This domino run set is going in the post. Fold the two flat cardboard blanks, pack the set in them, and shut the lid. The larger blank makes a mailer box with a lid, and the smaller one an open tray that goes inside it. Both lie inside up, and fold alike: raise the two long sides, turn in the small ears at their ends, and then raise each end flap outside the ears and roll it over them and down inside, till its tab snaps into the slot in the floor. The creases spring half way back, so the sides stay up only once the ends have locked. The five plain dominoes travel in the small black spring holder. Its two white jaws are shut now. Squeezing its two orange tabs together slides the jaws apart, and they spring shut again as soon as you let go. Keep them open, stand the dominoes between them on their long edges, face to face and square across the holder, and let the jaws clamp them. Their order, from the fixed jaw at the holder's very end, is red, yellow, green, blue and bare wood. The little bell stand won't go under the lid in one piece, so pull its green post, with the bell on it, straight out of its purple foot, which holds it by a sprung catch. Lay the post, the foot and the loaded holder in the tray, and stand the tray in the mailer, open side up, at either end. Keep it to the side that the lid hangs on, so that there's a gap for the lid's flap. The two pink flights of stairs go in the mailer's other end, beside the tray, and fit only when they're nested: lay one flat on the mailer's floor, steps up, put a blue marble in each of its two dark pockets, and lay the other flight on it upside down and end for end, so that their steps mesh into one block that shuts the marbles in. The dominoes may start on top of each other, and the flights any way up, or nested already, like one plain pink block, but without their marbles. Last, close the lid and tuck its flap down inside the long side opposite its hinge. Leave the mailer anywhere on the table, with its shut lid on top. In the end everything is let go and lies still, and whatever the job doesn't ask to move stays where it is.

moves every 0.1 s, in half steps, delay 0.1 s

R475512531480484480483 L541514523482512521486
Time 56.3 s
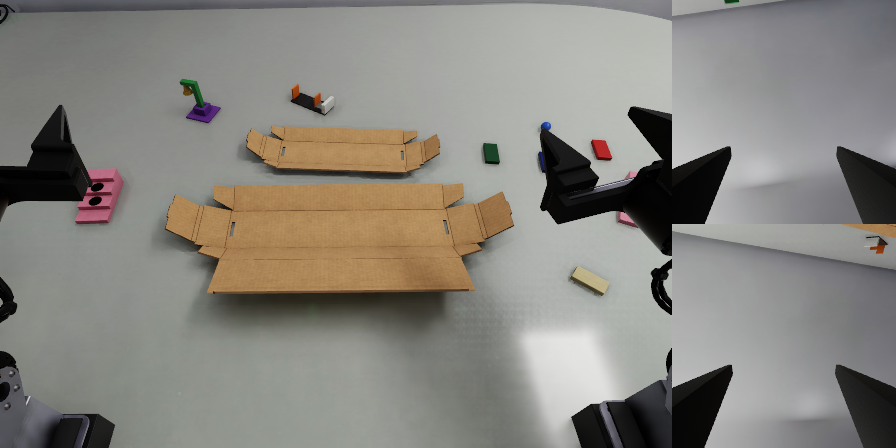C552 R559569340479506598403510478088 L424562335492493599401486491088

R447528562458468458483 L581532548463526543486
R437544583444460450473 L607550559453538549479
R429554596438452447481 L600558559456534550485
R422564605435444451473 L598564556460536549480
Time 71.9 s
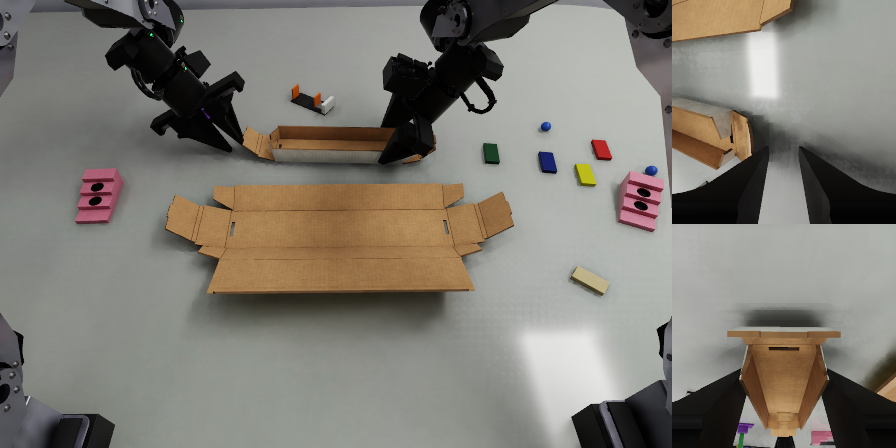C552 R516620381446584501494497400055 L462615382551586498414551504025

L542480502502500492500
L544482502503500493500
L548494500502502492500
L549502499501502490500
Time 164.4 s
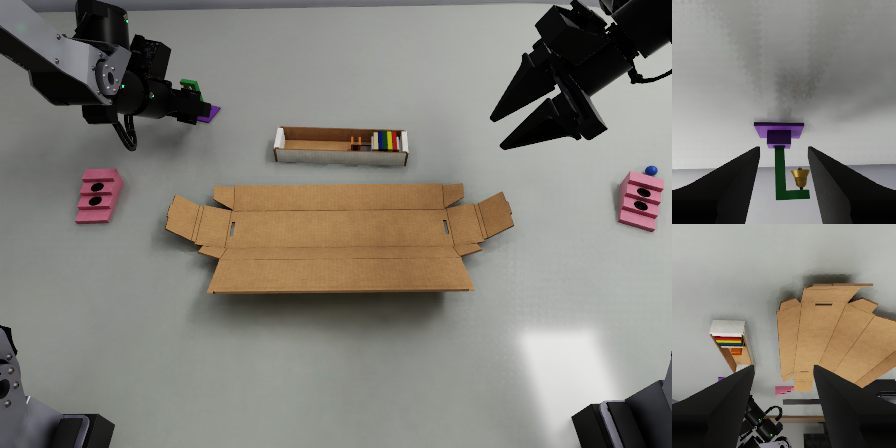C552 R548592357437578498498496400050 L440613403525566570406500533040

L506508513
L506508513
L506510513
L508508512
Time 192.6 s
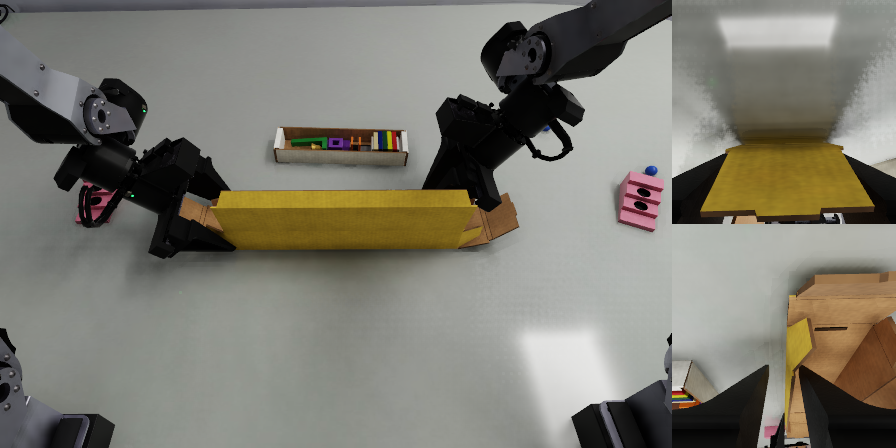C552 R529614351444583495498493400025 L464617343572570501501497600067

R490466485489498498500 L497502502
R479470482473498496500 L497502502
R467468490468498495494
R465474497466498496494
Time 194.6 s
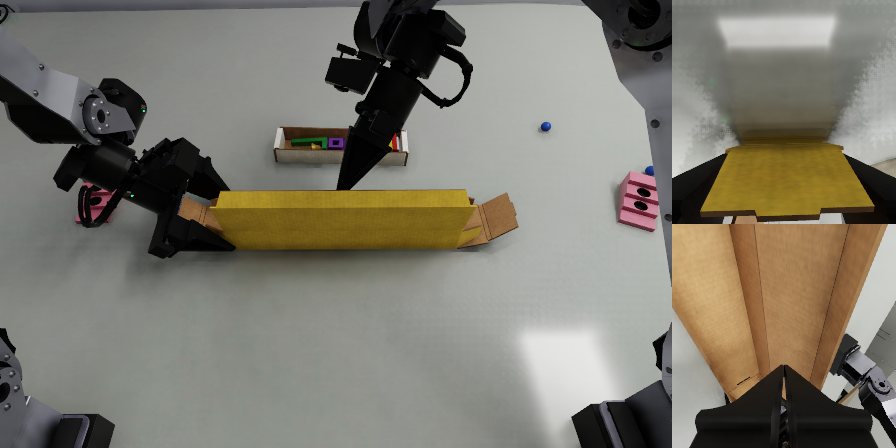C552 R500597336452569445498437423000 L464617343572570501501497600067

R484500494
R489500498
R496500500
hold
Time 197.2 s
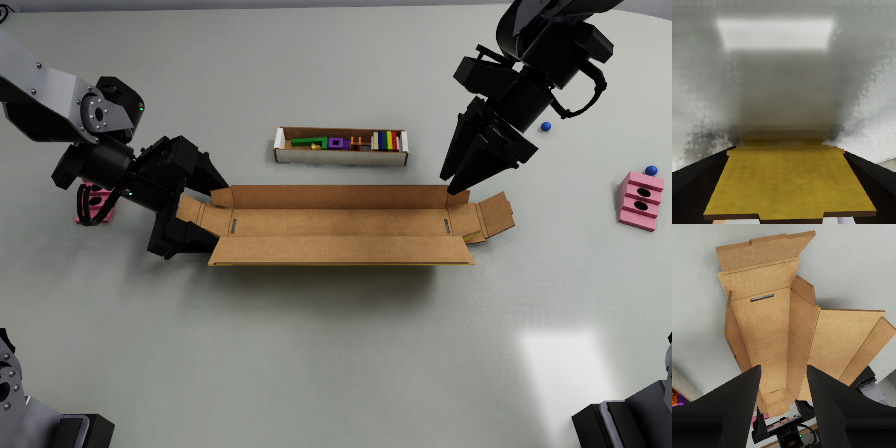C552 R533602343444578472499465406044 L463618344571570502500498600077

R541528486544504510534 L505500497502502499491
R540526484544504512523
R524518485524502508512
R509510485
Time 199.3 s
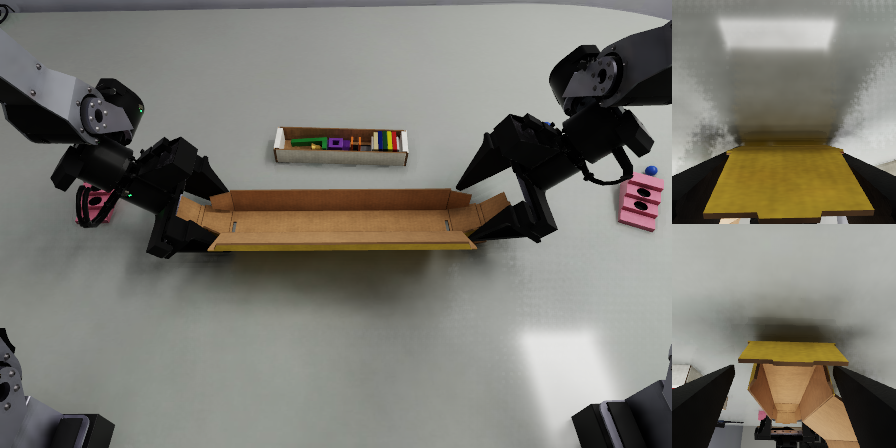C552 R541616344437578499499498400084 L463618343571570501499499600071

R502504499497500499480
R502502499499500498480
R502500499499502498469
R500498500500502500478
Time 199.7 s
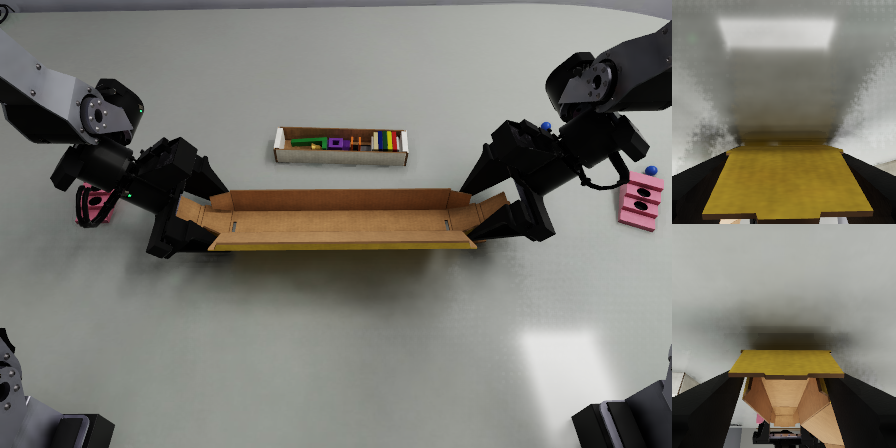C552 R541617343437578498499496400061 L463618343571570501500498600071

R500498500500500500469
R500498500500500500478
R500498500500500500489
hold
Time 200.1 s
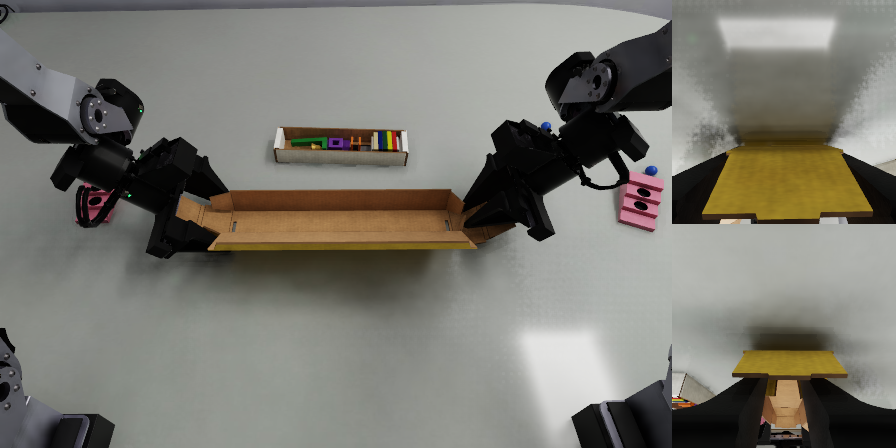C552 R541617344438578498498497400025 L463618343571570501500498600070

R516464499496504491500
R531432499494508480500
R537438509482534483500
R538466511469558492500
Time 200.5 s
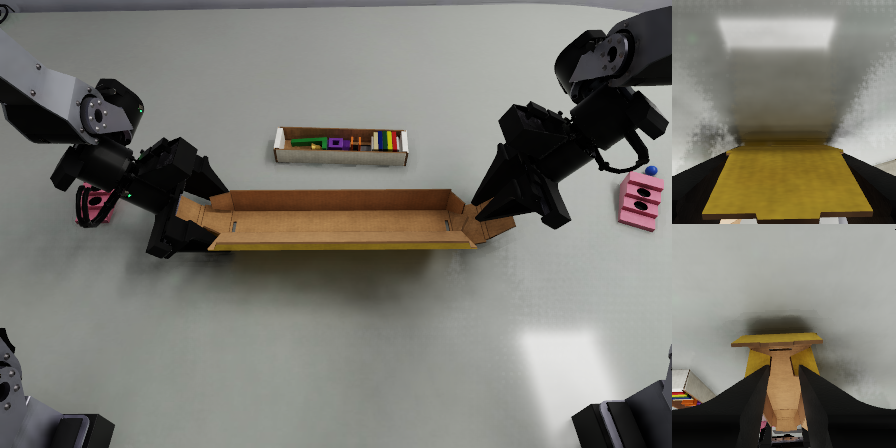C552 R544610343444583497492491401025 L463618343571570501500498600070

R543492503456572495500
R542500499450580496500
R543502501451580498500
R543504501451580498500
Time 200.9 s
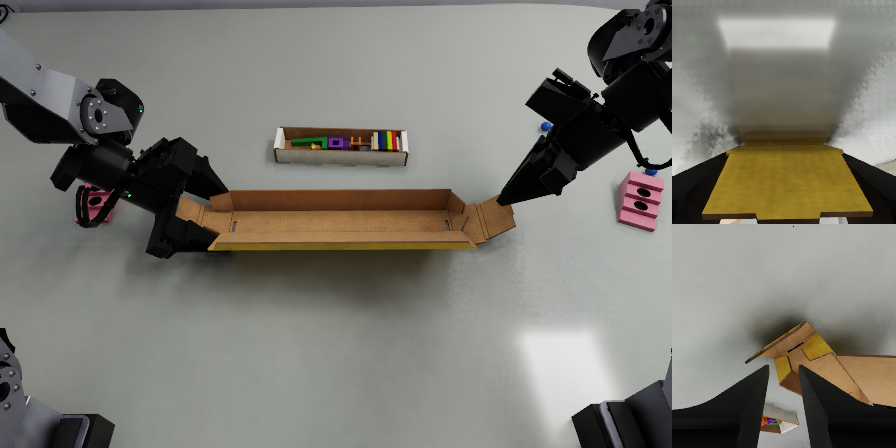C552 R552607343446584501443464426025 L463618343571570501500498600070

R542506499451580498500
R542504499451580498500
R533518500461564499500
R524532501470548498500
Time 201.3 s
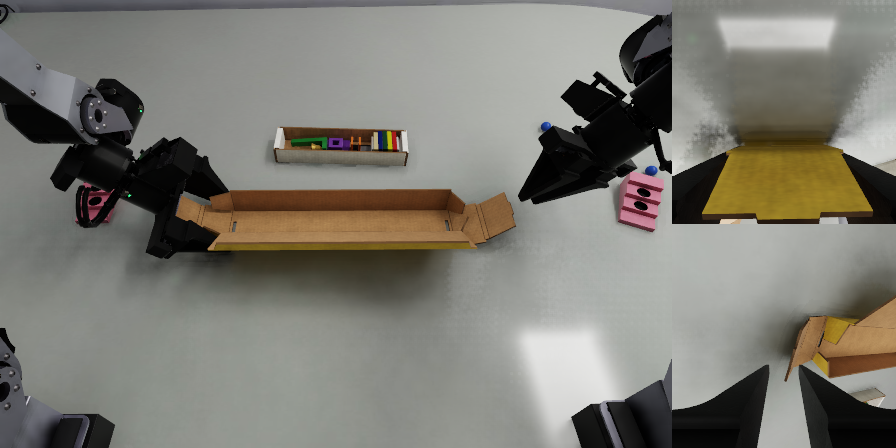C552 R559608343447585502416448484025 L463618343571570501500498600070

R509552499484524498500
R496566498496506500500
R474538493496500498500
R457502492496500493500
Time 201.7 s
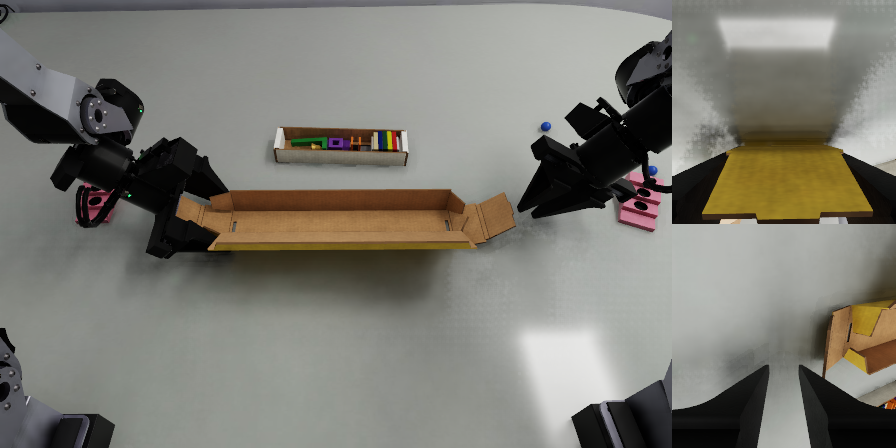C552 R560616344448586503414448503025 L463618343571570501500498600070

R448478498501498497505
R452472503504498502505
R449478502501500513508
R442484502501500521506
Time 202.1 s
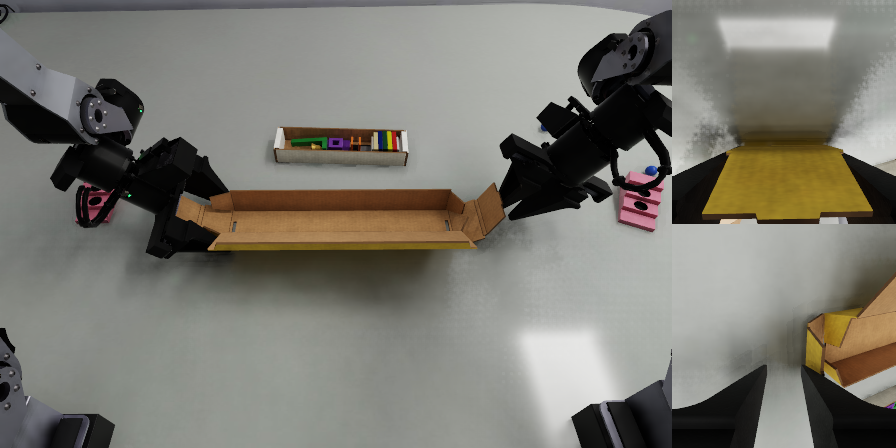C552 R552614343450586501414450504029 L463618343571570501500498600070

R441494500500500514500
R437500498500498507500
R446496497500498493500
R460492497500498481500
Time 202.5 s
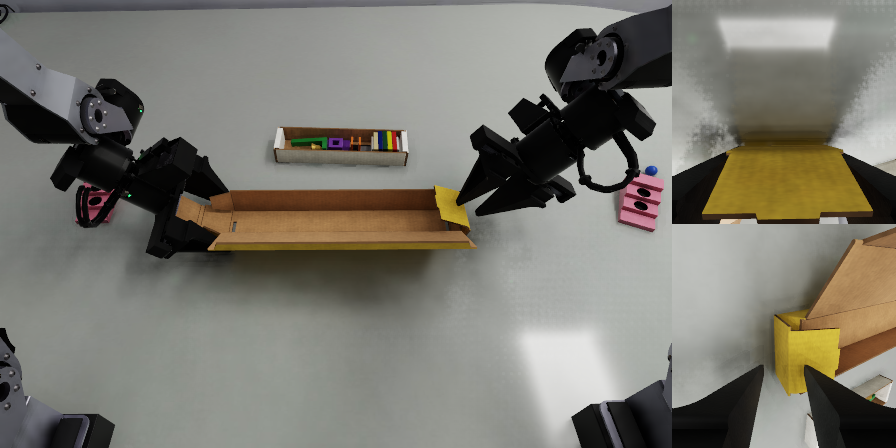C552 R539612344442582502418442504034 L463618343571570501500498600070

R477494498501498476500
R488498500502498473500
R494514499500498478500
R493526500499498484500
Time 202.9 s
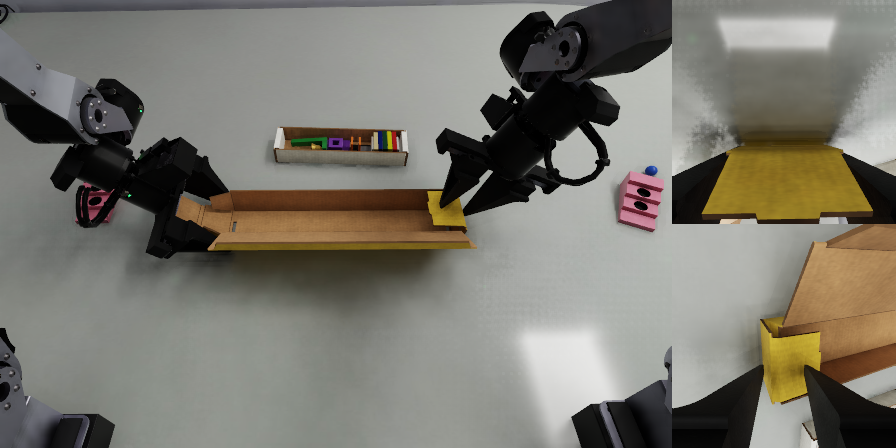C552 R535612343457590502410457504034 L463618343571570501500498600070

R502530499498500482500
R506530498499500479500
R503518498498500475489
R500508500499500472488
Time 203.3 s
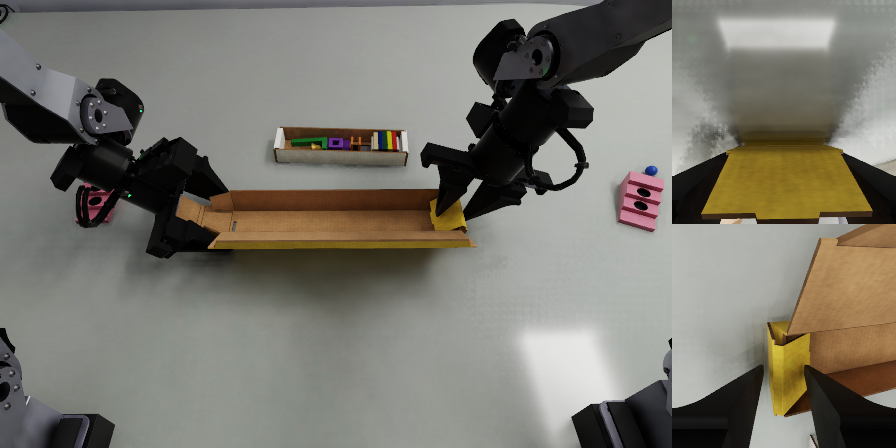C552 R536616343469595502405469503032 L463618343571570501500498600070

R503506501499500469481
R504506500499500469486
R507506500499500472478
R506504498498500475482
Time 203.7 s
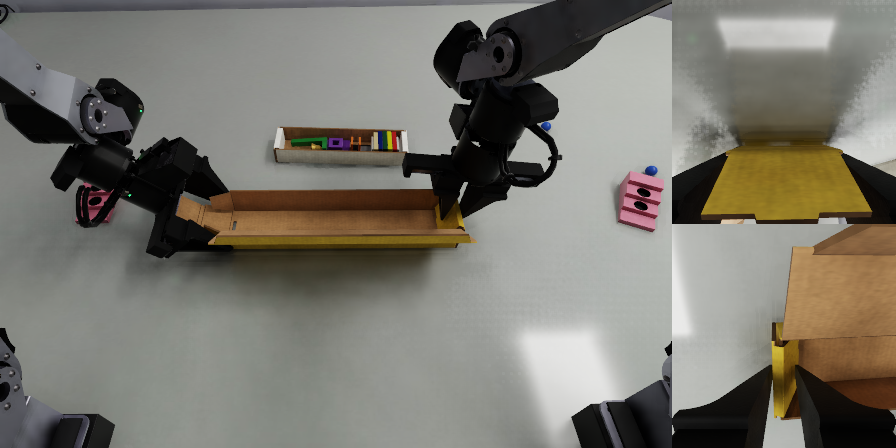C552 R537617344489599503401489503013 L463618343571570502500498600069

R500502500499500487493
R500502500498500494493
R500502500499500498493
hold
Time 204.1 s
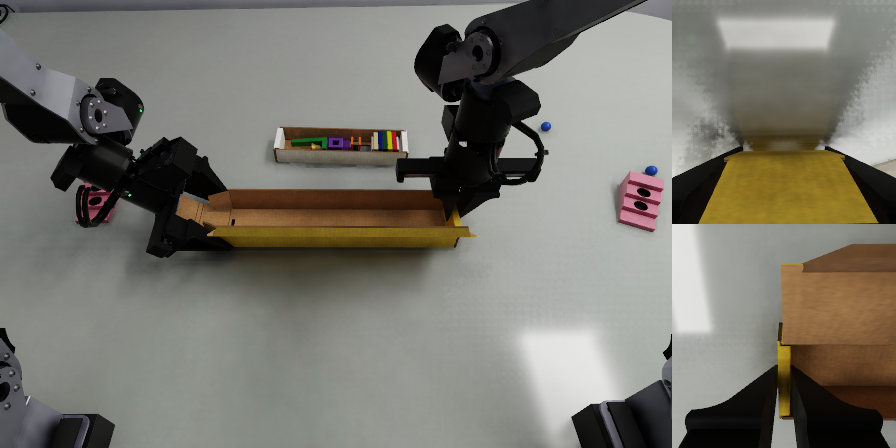C552 R537618344497600503400497503008 L463618343571570502500498600068

hold
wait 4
L502500499500502500514
L500500500500502500513
L500500500500500500507
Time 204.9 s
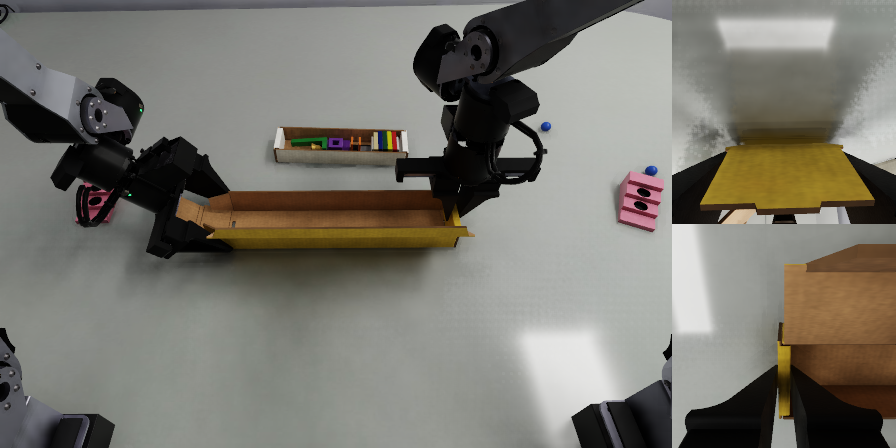C552 R537618344498600502400497504008 L463618344571570502500497600076

hold
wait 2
R502502499499500498493 L480486499499500513500
R502502499500500496493 L460470500498500527500
R502502499500500493493 L471472507501500521500
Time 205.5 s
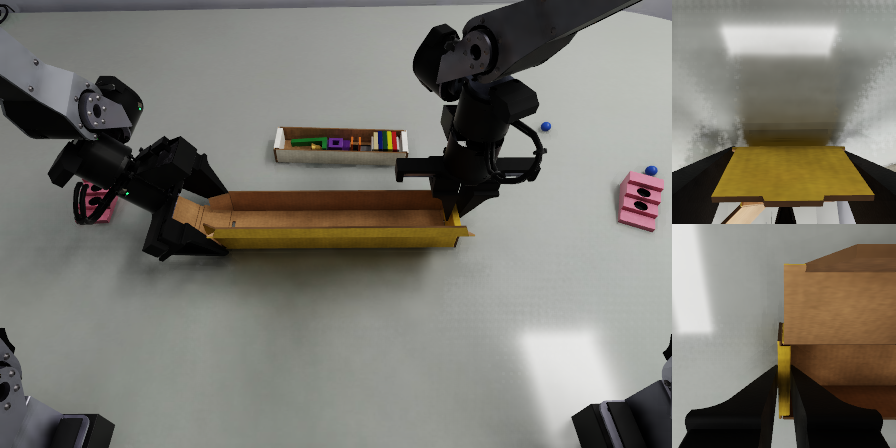C552 R537618344498600502400498503008 L461617342566575500500500600080

R502502499500500493493 L494480513505500504500
L502494506502500499482
L501498502500500500482
L501498502502500499471
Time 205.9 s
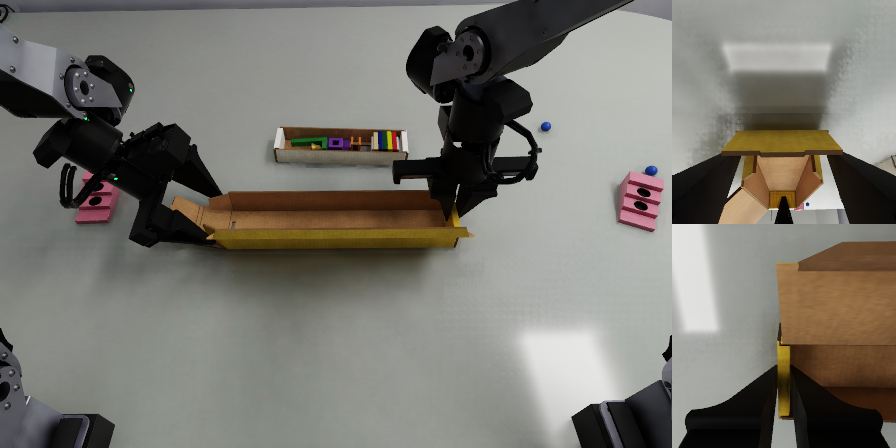C552 R538618344501600502400501503008 L458614344562579501500498600068

L501498502502500499480
L503498501500500500471
L503498501500500500480
L501498502502500499489
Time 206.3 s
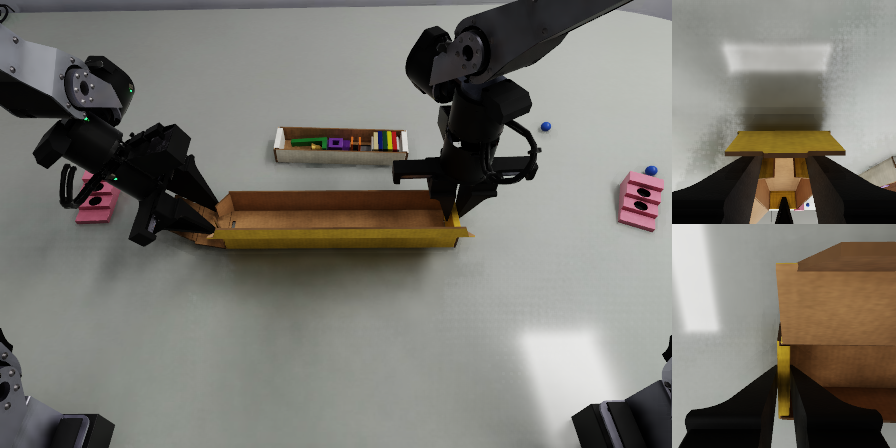C552 R538618344501600502400501504008 L458614344562579501500498600030

hold
L484466501498496511500
L469434501494492520500
L463438509482466516500
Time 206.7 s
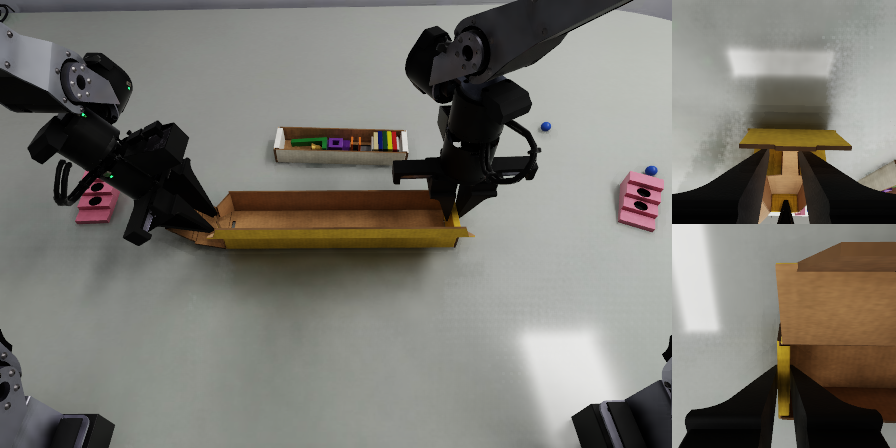C552 R538618344501600502400501504008 L456611342558582499499502600024

L462464511468440509500
L459490503457426504500
L460500500453422502500
L458502501452420503500
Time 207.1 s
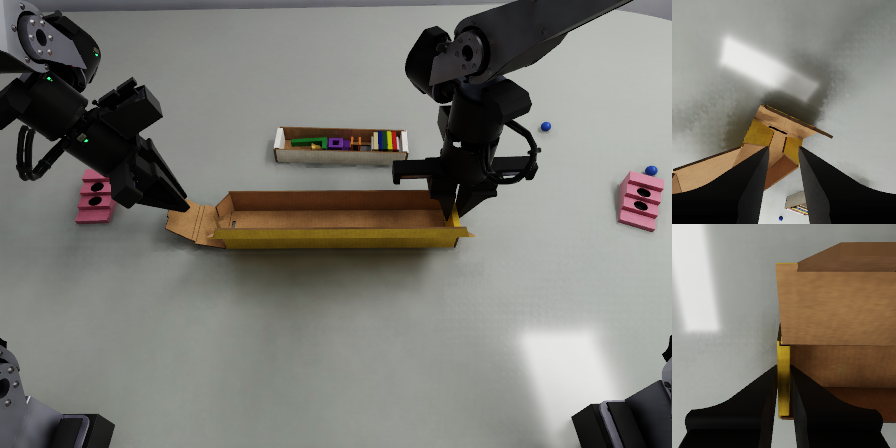C552 R538618344501600502400501504008 L449605343553585502457525587024

L456502502452420503500
L458502501452420503500
L458504501451420501500
L468516502462438501500
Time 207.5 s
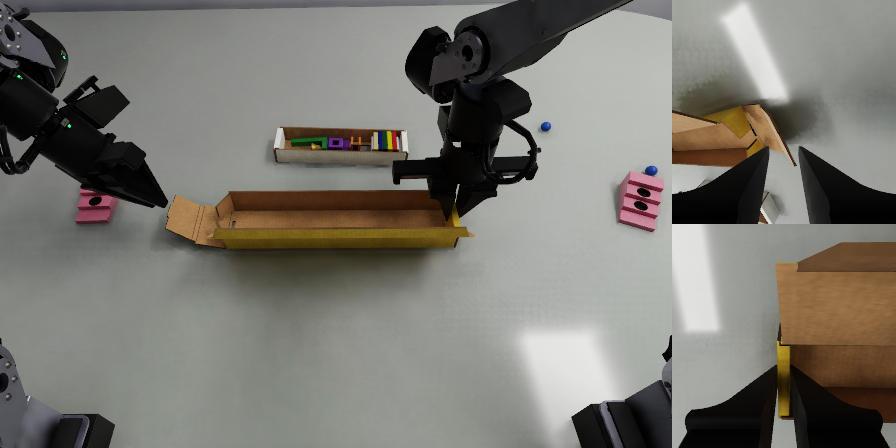C552 R538618344501600502400501503008 L442604342551586502418547534024

L477530501472452501500
L494550499484476501500
L503566498496494500500
L526538495498500504500
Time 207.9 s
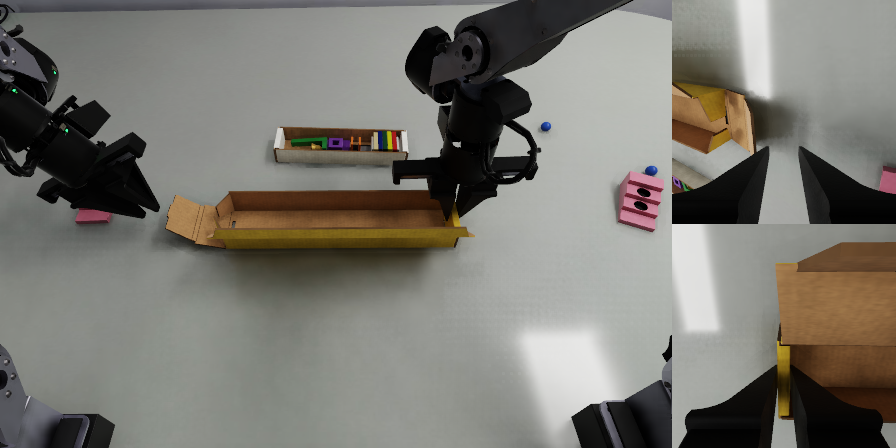C552 R538618344501600502400501503008 L438611343550587503413550502024

L543500493497500507500
L554474499501502502505
L551470505505502497505
L554478503502500489509
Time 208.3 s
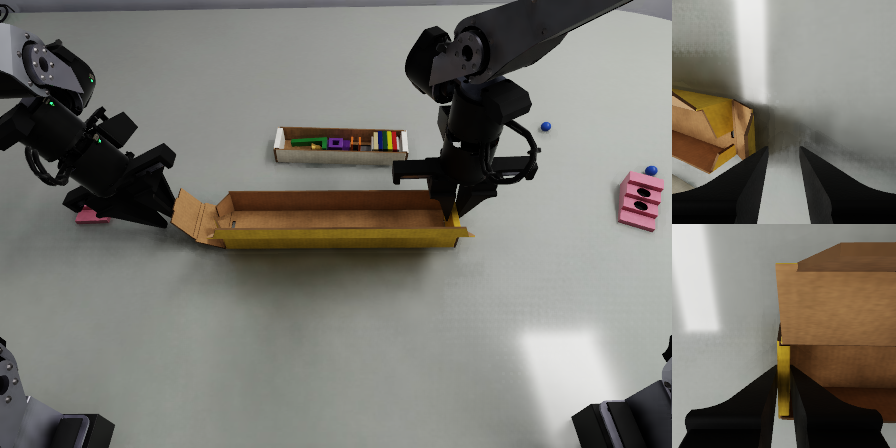C552 R538618344501600502400501503008 L446612342548588500412548500027

L559482503502500482507
L560492501502502484500
L564498499501502490500
L555496500502502506500
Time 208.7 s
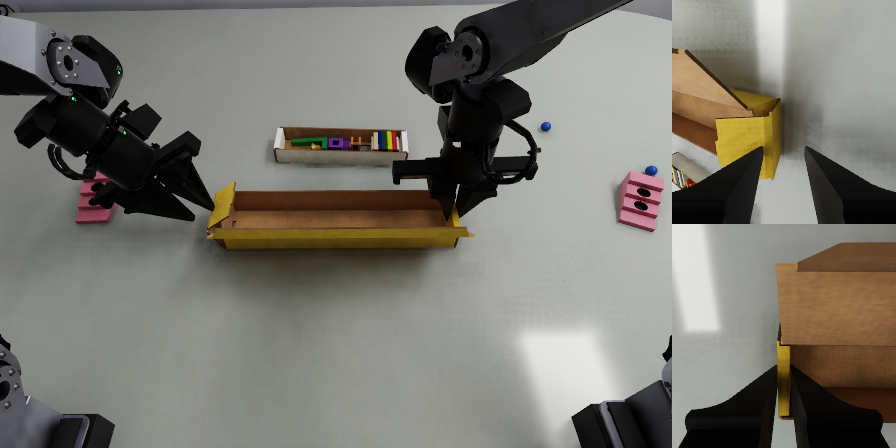C552 R538618344502600502400501503008 L457609343556583502417556500034

L540492500502502518500
L523494499502502525500
L513498501501502528500
L507512500501502523500
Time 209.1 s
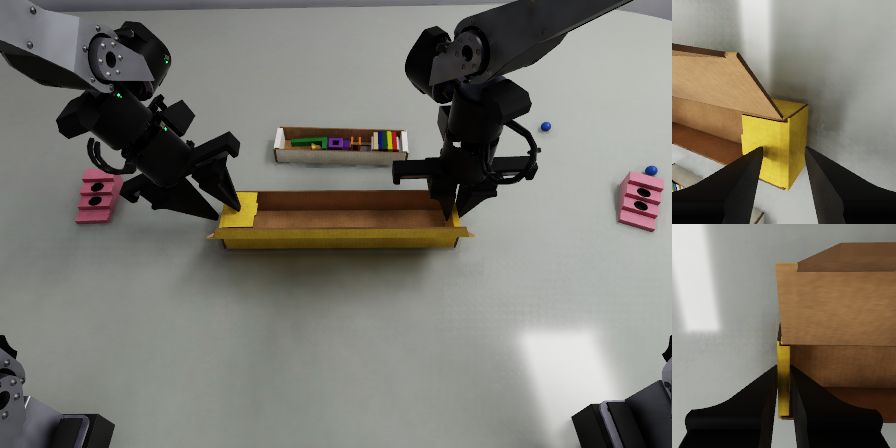C552 R538618344502600502400501503008 L464609342545589501411545500035

L508524502501502516500
L500528500499500517500
L496528500499500520500
R500502500499500506493 L499516498501500523488
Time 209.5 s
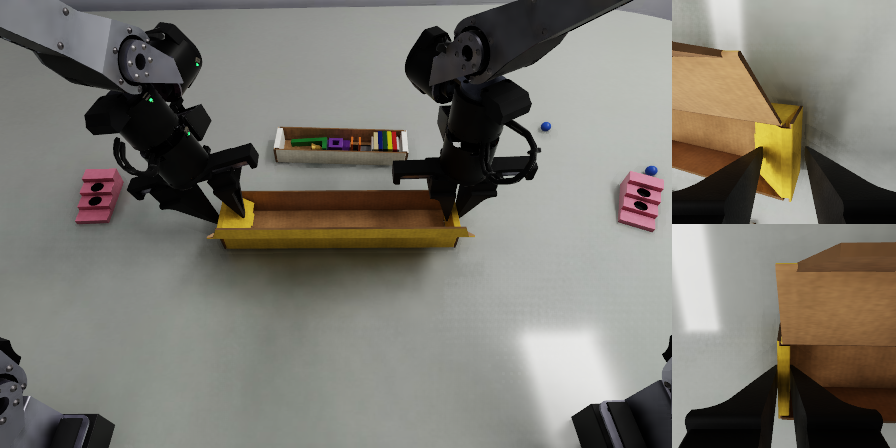C552 R538618344502600502400501503008 L464612343532595502405532501035

R500502500499500510493 L503506501500500526488
R497502499499500510493 L503500501500502529481
L498502501501500531487
L497502499499500524483
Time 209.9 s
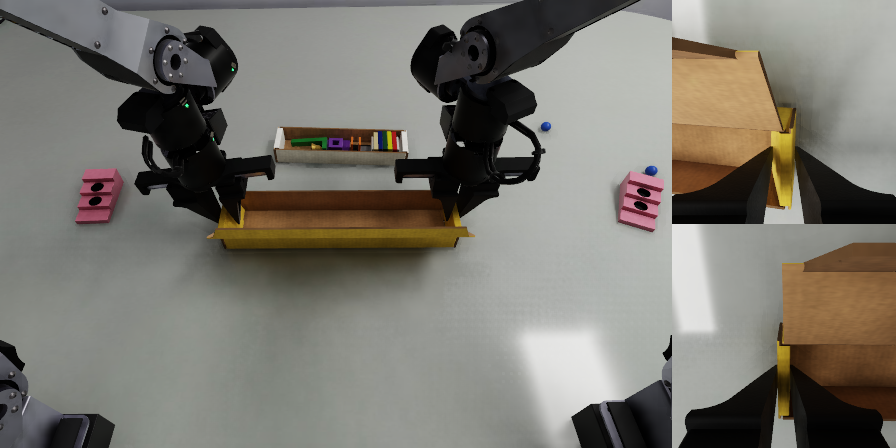C552 R538618344499600502400499503008 L464614343513599502401513501016

L500500500499502517487
L501500502500500507492
L503500501500500500492
L503500501500500500492
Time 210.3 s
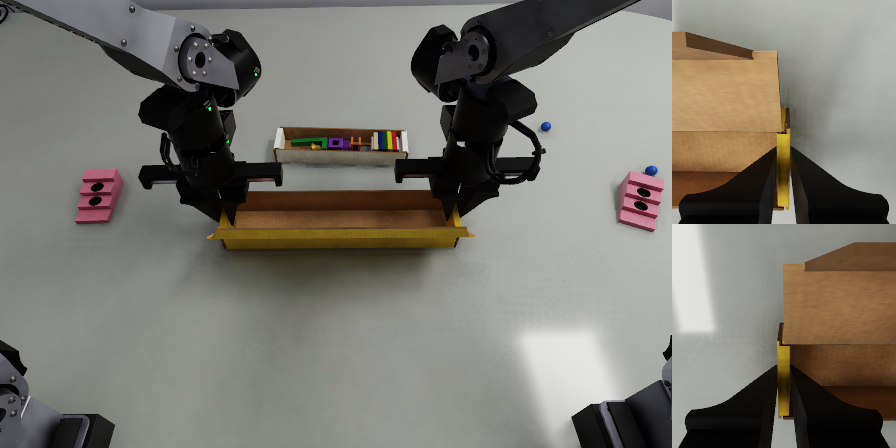C552 R538618344499600502400499503008 L463614343502600502400502501008

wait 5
R497502499499500503514 L501500502500500500514
R499502498499500503513 L500500500500500500513
R499500498499500503509 L500500500500500500509
R496492505
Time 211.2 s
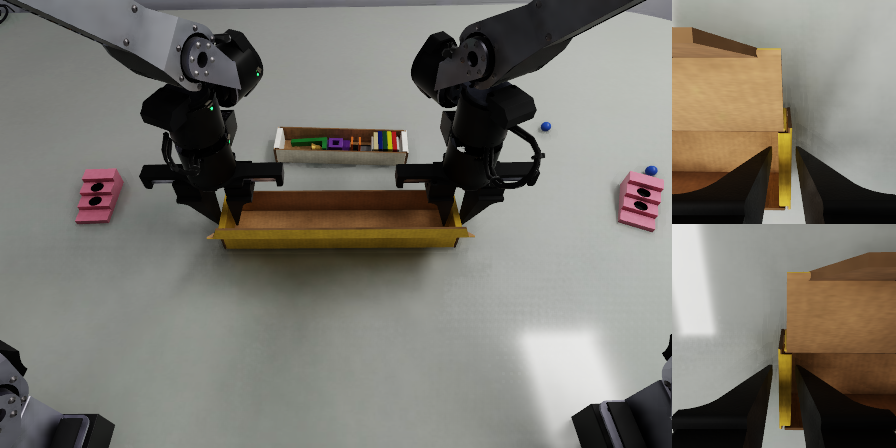C552 R538619343499600500400499503020 L463614343502600502400502501020

R494492506
R496494505
R498494504
R498496501
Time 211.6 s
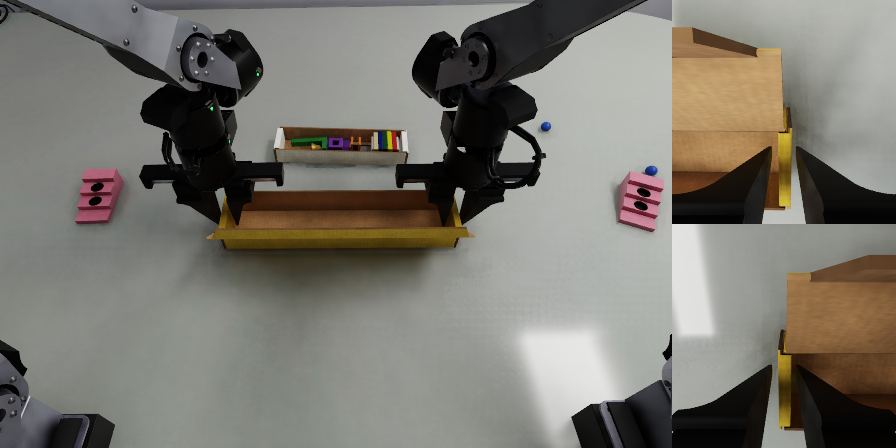C552 R538619343498600501400498503020 L463614343502600502400502501020

hold
hold
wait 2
R500468500 L500468500
R500436500 L500436500
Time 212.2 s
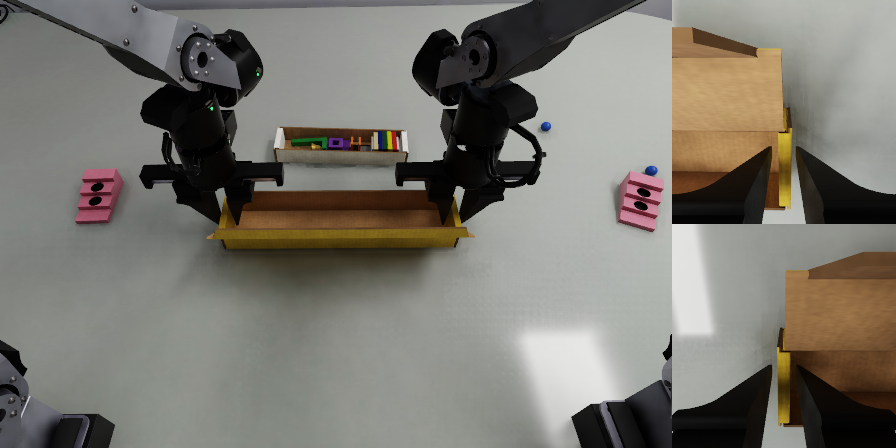C552 R538618343498600501400498503020 L463614342501600501400501501020

R520416501 L512426533
R541414497 L524434563
R559434493 L528466577502504499500
R563452490 L525488576
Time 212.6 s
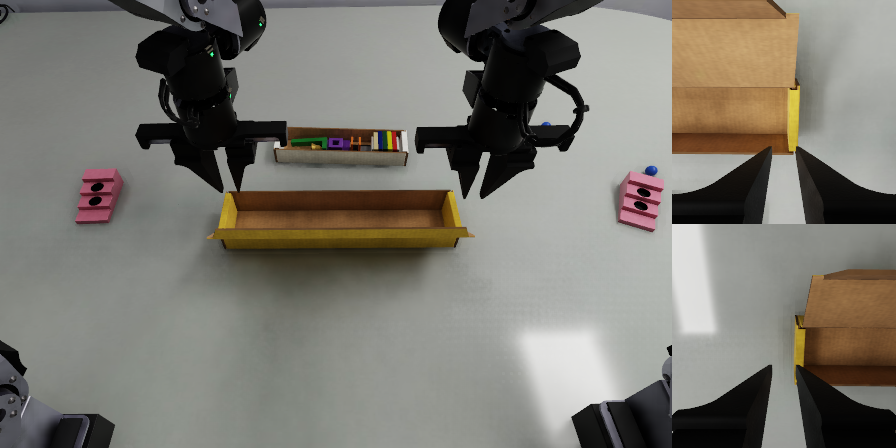C552 R543603342498600501400498503020 L466602349502600502400502502020

R565462487 L524500575501502502500
R546476487 L518500553
R551482486499502498530 L518502553500504500500
R564484485499500498530 L519506562
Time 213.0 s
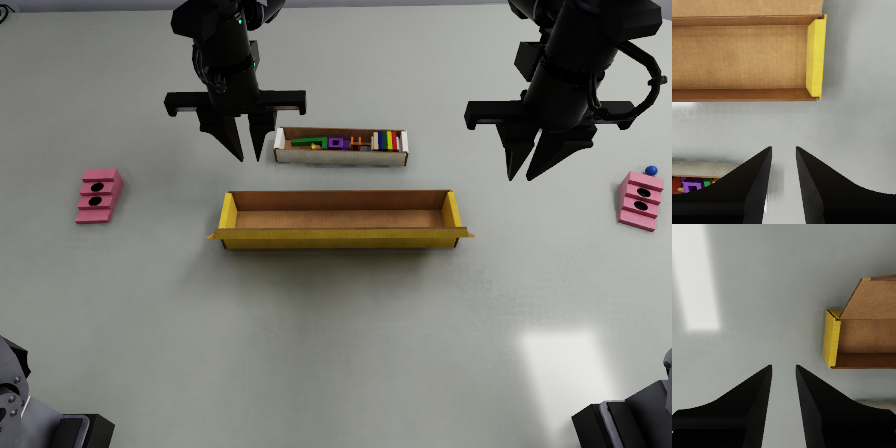C552 R554596341497600503400497503026 L471601361502600502400502503020

R572484482499502498517 L522510571501504502500
R551486486 L516508554
R522496490 L514510543
R507502496 L512510540
